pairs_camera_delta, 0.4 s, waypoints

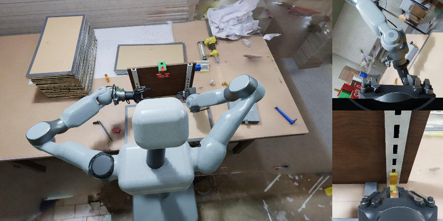R 151 -115 1400, -6 -22 97, 99 -11 4, 16. L -70 -90 1132, 97 -3 23, -10 84 53, 65. Camera 1215, -1 -47 -88

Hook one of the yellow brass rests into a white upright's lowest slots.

R: position x=+1 y=+3 z=-18 grip=+12 | L: position x=+0 y=+0 z=+0 grip=+1
